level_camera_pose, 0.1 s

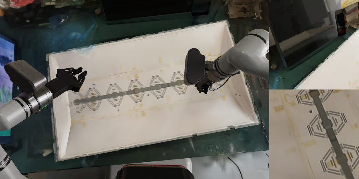R 184 780 205, -14 99 2, 16 0 99, 3. L -204 670 220, 48 62 62, 78 1 -62, 13. Camera 867, -5 97 24, 100 5 0
R546695301486599502516500599003 L449667305548562562578501438013

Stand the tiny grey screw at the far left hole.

R542696298478598503514500599000 L453670302554562557571502430013
